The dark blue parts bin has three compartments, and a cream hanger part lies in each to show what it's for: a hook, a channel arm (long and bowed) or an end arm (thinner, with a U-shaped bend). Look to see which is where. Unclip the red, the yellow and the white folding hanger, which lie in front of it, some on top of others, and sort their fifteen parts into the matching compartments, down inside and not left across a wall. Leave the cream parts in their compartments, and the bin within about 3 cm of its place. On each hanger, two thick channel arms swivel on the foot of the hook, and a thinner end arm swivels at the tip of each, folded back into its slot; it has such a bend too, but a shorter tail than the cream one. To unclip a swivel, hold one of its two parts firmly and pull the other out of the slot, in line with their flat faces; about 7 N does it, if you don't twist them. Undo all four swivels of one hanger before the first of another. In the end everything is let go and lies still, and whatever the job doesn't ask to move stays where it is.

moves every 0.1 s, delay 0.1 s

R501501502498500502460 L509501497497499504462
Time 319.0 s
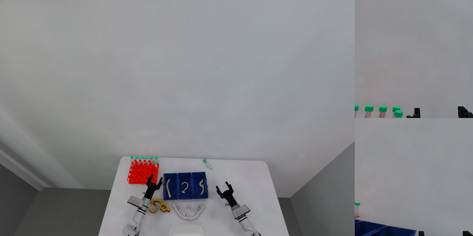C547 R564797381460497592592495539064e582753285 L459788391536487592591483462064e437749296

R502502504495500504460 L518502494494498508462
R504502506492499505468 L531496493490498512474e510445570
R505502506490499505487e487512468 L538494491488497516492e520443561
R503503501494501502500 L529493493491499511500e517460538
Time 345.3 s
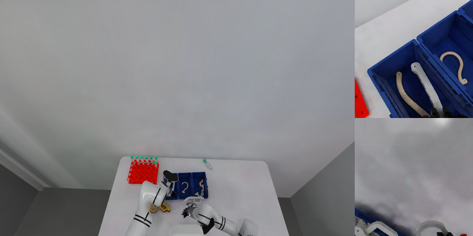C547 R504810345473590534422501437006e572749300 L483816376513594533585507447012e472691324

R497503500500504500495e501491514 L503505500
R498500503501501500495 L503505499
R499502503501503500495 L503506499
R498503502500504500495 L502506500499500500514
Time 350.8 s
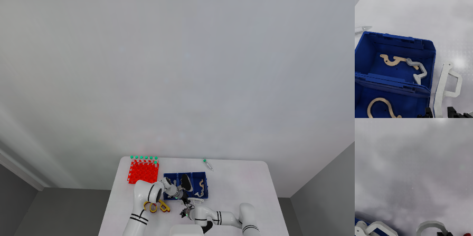C547 R502812345477590536417501445006e573737313 L510810362540591511526501403029e467689325

Re500494505 L502506502500499500493
L501504501500500500472
L500502500500500500476
L500501500500500500487
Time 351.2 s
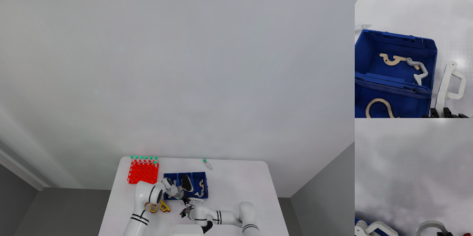C547 R502812345477590536417501444006e573736314 L511812362540591512527501404013e467691325

L500501500500500501489
L500500500500500501489
L499500501500500500489
R500500499500498500495
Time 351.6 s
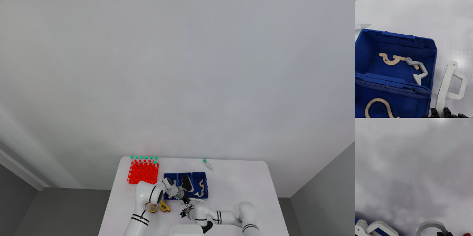C547 R502812345477590536417501445006e573736314 L511812362540591511527500404012e468691325

R500500498500495500495
R500499497500493500495
R498499496500492501495
R496500494500493501495
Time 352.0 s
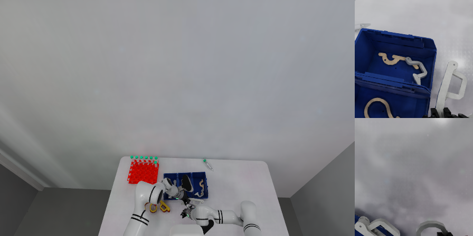C547 R503812345475590535421501439006e575735315 L511812362540591511527500404012e468691325

R494500492500494501495
R493499491500494501495
R492499490499495501495
R491500491499497502495 L501499502
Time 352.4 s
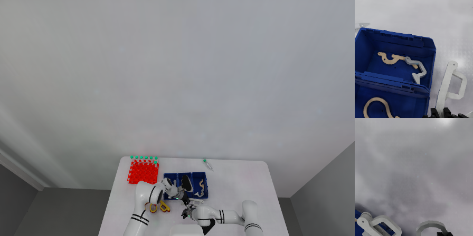C547 R503812344474590534424503435006e576734315 L510812361540591511527499404012e468691325

R491500491498497502495 L500499502
R492500492498498502495 L501499502
R492499493498498502495 L501498503
R492499493 L502498504
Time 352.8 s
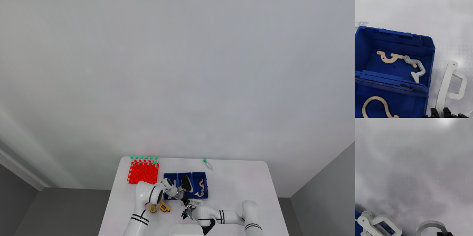C547 R503812344473590534425503434006e576734315 L510812361540591510527499404012e468691325

R493499493 L502498504
R493499494 L502498504
R493499494 L502498504
R493500494 L502498504
R493500494 L502498504
R493499494 L502498504
R493499494 L502498504
R493500494 L502498504
R493500494 L502498504
R493500494 L502498504
R493499493499502501495 L502498504
R493499492499505501495 L502498504
R493500491499506501495 L502498504
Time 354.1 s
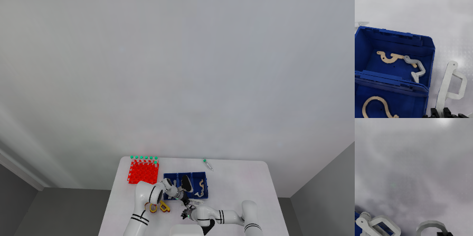C547 R502812343474590534423502436006e575734315 L510812361540591510527499404012e468691325

R493500491499506501495 L501498505
R495500494499503501495 L501499504
L500500498
R503500502 L500501497
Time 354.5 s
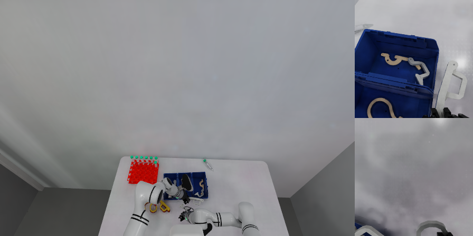C547 R500812340474590534419500441006e572736314 L510812363540591512527501404012e468691325

R503501501 L500501497
R503501501 L500501497
R502501501 L500501498
R502500501
hold
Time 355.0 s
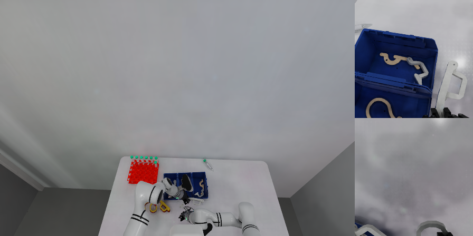C547 R500812341475590535419500441006e573737314 L510812362540591512527500404012e467691325

hold
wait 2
R505498498 L496500500
R510496495501500499495 L492499500
R516492497 L483499499
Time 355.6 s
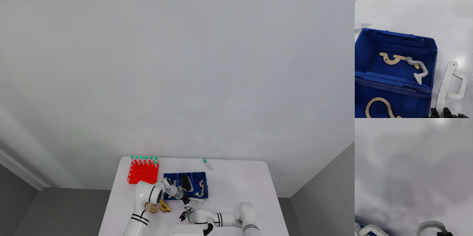C547 R502811340475590535419501441006e574736314 L509812362540591511527500404012e466691326

R518489500501499499495 L477499499
R515489513501499498495 L474499496
R509490523 L475499493500500500490
R501492531500499499495e499493506 L478499491
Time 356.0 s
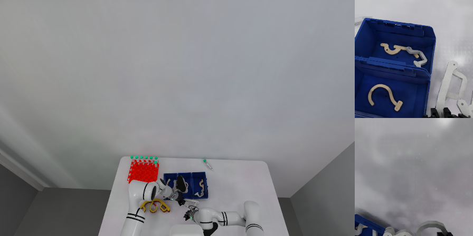C547 R508807344477591536420503440006e578734315 L501812359540591511525500403012e459688327

R497495532500499499495e493496505 L481499491
R493499530499500499495 L485499490
R489502527499499498495 L487498490
R489505525499499498495 L489497490
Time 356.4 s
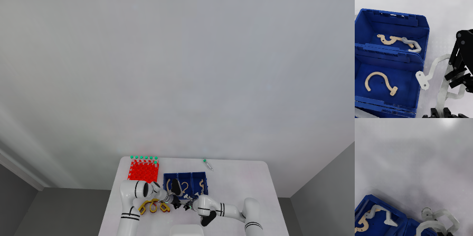C547 R507807357479591535421506439006e574731318 L495812355540591511525500403012e451686328

R488508522498499498495 L491495490
R490511519498500497495 L493494492
R490512518498500497495e475500502 L495494493
R492513515498500497495e476500501 L497494494
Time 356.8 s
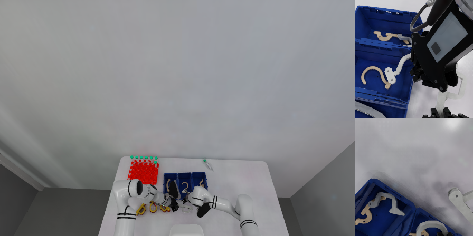C547 R505811365483593533422508438006e567728321 L493810351540591511526500403012e447684328

R493514513498500497495 L498494494
R494513512498498497495 L500493496
R494511512498498497495 L500494497
R495510510498498498495 L502494499e494495499
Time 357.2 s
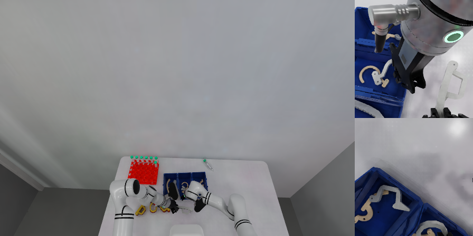C547 R504817372489595530423511437006e558728321 L492808348540591511526500403012e444682328

R495508508498497499495 L501495500
R496505504 L500497500
R496504503499498499495 L500498500
R496505503499497499495 L501497500
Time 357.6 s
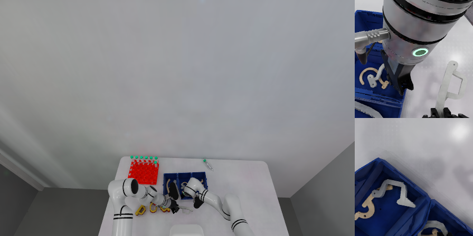C547 R504819374490596528426511433006e552726321 L493807348540591511526500403012e443681327

R497504503499498500495 L501497501
R497504502499498500495 L501497501
R497504502499497500495e491493502 L501498500
R496504502499497500515e491493501 L501498500
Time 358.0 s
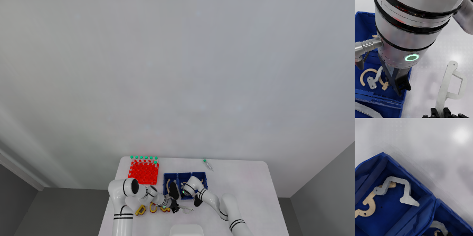C547 R503822375489596525429511431006e549725321 L493806348540591511526500403012e444680327

R499502505500498500515 L501498500
R498502503500499500512
R496501499
R496500499
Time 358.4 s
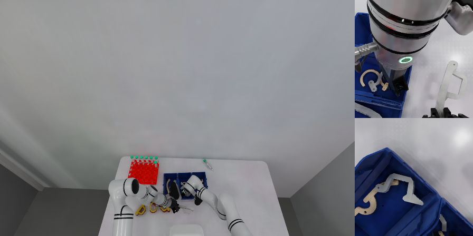C547 R504822377490596525430511429019e547724321 L494806348540591511526500403012e444680327

R497500499
R497500499
R497500499
R498500499
hold
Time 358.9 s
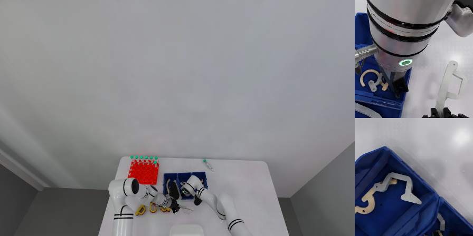C547 R503822377489596525430511429019e548724321 L494805348540591511526500403012e444680327

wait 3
R500490497500498500500 L501501501
R501481493499495500500 L503502502
R508476491499493500500 L505503504
R511475489499493500500 L505504504
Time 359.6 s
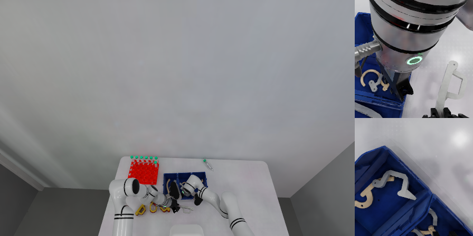C547 R502816373487596523435509425019e553722323 L494806349540591511527500404012e445680327

R513478485499492500500 L505504504
R514481484499492500500 L506505504
R516485483498493500500 L507505504
R515487483498493501500 L507505504
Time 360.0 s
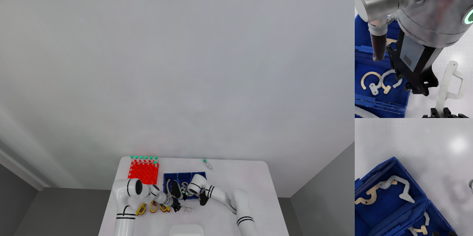C547 R506808366483597519444507417019e565720325 L496807351540591511527500404012e448682328

R515489483498492501500 L506504503
R515491483498492501500 L506504504
R514493484499492500500 L507504504
R514496485499492500500 L507504504
